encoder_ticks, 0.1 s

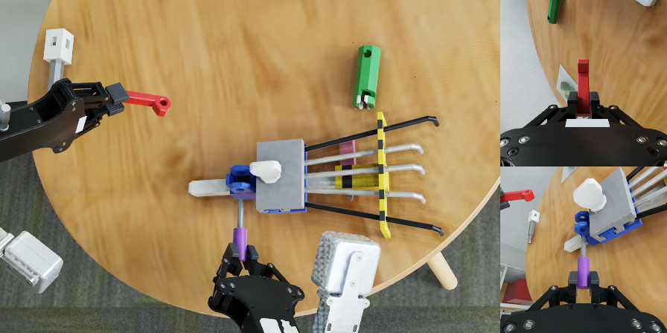R joints 33 34 -85 -96 96 -25 -23, 418 18 42, 73 50 -46, 5 -71 -70, 12. L joints -83 48 116 -83 20 -10 -4, 554 141 125, 55 -56 -62, -28 58 -77, 11. Camera 309 -208 715, 28 31 -91, 10 -95 -29
2428,2435,1077,954,3143,1765,1786,12,1103,2592,3371,1107,2279,1931,2000,11

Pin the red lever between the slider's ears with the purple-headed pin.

2428,2435,1077,954,3143,1765,1786,0,1088,2580,3392,1124,2370,1887,2044,0
